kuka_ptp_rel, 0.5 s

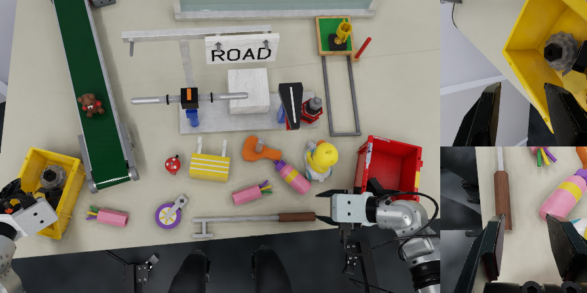R joints 1 -87 10 -2 40 -15 64, 227 -196 68, 15 71 -69, 99 -6 15, 37. L joints 3 58 44 4 22 -15 -60, 262 394 124, 80 7 -60, -57 -24 -78, 36. Camera 138 14 821, 28 0 -96, -2 -100 0

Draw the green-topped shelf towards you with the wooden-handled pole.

R: PTP_REL {A1 -8.63, A2 5.82, A3 6.34, A4 3.76, A5 -3.12, A6 3.37, A7 6.26}
R: GRIP(36.0)
L: GRIP(36.8)
